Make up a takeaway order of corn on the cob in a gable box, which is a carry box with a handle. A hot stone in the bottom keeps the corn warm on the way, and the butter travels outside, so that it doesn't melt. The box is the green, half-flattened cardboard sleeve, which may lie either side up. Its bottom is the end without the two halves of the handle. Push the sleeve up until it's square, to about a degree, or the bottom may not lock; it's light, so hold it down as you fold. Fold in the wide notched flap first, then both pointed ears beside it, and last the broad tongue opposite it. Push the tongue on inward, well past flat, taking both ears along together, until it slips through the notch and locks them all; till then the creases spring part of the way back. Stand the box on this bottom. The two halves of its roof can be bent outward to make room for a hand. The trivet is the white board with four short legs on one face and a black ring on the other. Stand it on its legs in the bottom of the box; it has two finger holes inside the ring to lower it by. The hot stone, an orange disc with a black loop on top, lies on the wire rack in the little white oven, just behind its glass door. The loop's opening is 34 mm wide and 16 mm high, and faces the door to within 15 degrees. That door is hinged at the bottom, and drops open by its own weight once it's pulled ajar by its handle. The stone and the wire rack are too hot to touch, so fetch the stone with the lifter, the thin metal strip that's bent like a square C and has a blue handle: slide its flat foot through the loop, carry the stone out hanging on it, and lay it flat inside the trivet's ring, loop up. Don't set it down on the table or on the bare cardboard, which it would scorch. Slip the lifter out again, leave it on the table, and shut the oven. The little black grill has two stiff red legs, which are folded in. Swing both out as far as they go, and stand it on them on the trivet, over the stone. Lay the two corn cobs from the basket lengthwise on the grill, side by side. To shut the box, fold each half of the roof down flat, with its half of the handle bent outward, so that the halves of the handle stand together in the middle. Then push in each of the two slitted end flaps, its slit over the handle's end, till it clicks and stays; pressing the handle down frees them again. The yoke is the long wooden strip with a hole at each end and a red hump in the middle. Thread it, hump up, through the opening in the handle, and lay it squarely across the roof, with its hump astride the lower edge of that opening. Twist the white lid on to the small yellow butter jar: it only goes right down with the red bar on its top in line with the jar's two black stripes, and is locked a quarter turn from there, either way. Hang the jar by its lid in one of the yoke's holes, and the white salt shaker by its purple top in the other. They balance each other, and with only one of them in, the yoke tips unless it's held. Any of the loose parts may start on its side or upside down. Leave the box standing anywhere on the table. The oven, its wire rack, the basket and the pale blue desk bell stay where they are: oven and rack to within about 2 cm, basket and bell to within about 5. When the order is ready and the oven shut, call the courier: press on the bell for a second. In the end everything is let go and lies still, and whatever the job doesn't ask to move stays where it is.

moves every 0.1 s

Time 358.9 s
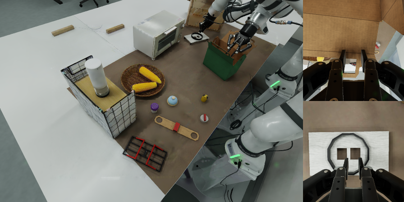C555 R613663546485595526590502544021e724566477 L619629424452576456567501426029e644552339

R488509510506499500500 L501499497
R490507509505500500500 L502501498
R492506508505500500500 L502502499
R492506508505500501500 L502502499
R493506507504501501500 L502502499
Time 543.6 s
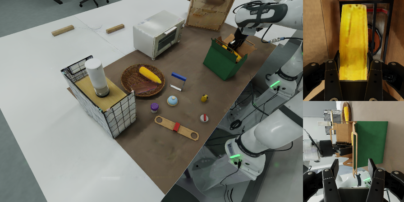C555 R683621494422534448529594519056e812559446 L641649455502600500416502446044e640552339

L497511502502501503490
L497508502503501503490
L496506502503501503490
L496504502503501504490
L496504502502501504490
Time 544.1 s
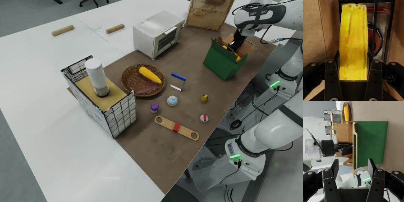C555 R683621494422534448529594519056e812559446 L641650455503600500416502446044e640552339

L496504502502501503490
L496504502502500503490
L496504502502500503490
L496504502502500503490
L496504502502500503490
L496504502502500503490
L497503501502500503490
L498502500
hold
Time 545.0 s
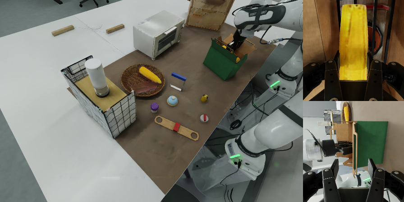C555 R683621494422534448529594519056e812559446 L640651456501600502415502447044e640552339

hold
hold
hold
hold
hold
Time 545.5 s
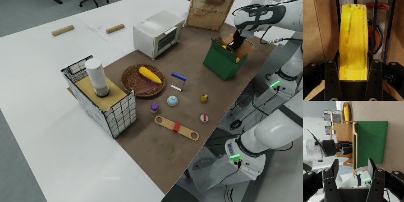C555 R683621494422534448529594519056e812559446 L640651456500600502416501446044e640552339

L500499498
L500499498
L500499498
L500499498
L500499498
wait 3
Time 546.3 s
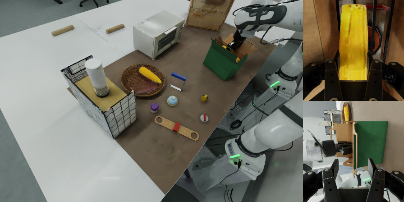C555 R683621494422534448529594519056e812559446 L640651456500600502416501446044e640552339

hold
hold
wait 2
L500500501500500500514
L500500501500500500506
L500500501500500500506
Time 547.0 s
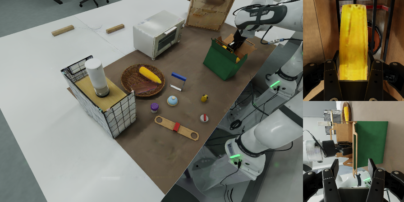C555 R683621494422534448529594519056e812559446 L640651456499600503416501446049e641552339

hold
hold
hold
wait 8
L500477500
L500454500
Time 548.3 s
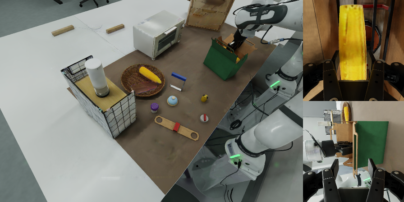C555 R683621494421534448529594519056e812559446 L640649456499600503416501446050e641552338

L498433499499499500500
L497421497499497499500
L490426493499490498500
L483436491500484497500
L476455489499478496500
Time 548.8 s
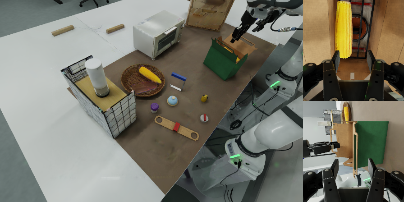C555 R683621494421534448529594519056e812559446 L634624455496600503422499437050e643551333

L473469488499476495500
L473479489499475494500
L474484489499474494500
L474486489500474495521
L475486488500474495521
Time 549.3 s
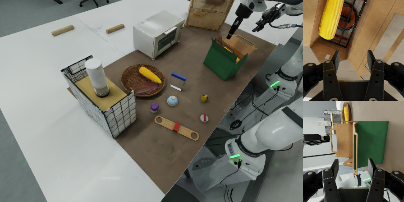C555 R683621494422534448529594519056e812559446 L620617452496600503447500415057e642550331

L475486488500474495521
L475486487500474495508
L475488488500474495500
L475490488500474495500
L475493488500474495500
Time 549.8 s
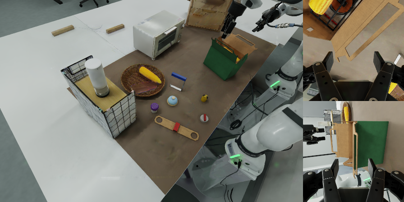C555 R683621494421534448529594519056e812559446 L607613447495600502479501402071e640550330

L475495489500474495500
L475498489500473495500
L476501489501473495500
L475504490501474495500
L475508490501474495500
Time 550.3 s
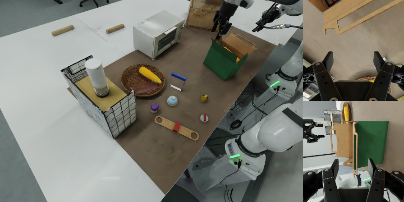C555 R683621494421534448529594519056e812559446 L594613443495600501514502401071e639550330

L475513491501474495500
L475517492501474495500
L474520494502474495500
L473522496502474495500
L472523496502474496500
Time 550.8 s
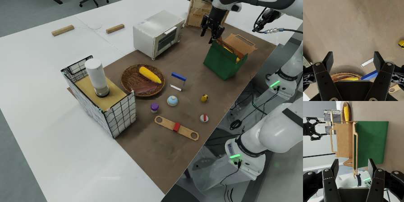C555 R683621494421534448529594519056e812559446 L581618438496600500546501411071e636550330

L472523496502474496500
L471522496503474496500
L471522496503473496500
L470522496502473497500
L471522496502473497500
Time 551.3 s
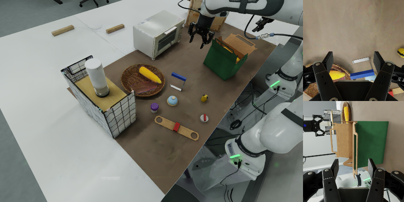C555 R683621494421534448529594519056e812559446 L569624434497600500574502432071e632551331

L471522497502474497500
L470522497502474497500
L469522496502474498500
L468522496502474498500
L467522496502474498500
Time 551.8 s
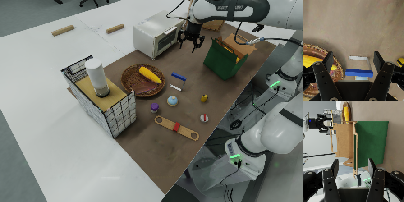C555 R683621494421534448529594519056e812559446 L556631430498600500592502461071e628552333

L467523496502474498500
L467522496501474498500
L467522496501473498500
L466521497501473499500
L464520498501474499500
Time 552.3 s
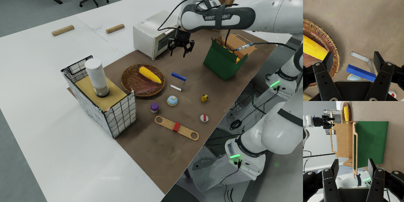C555 R683621494421534448529594519056e812559446 L544639425499600500600501495071e622554335

L463520499501474499500
L462520499501474499500
L462520499501474499500
L462521499501474499500
L462520499501474500500
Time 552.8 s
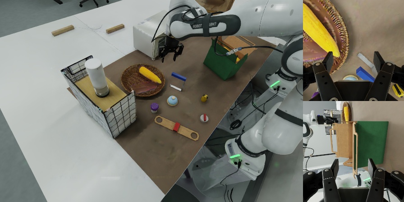C555 R683621494421534448529594519056e812559446 L531646421499600500596501529071e616557338

L461520499501473500500
L461520499501473500500
L461521499501474499500
L461521499501474499500
L461521500501474499500
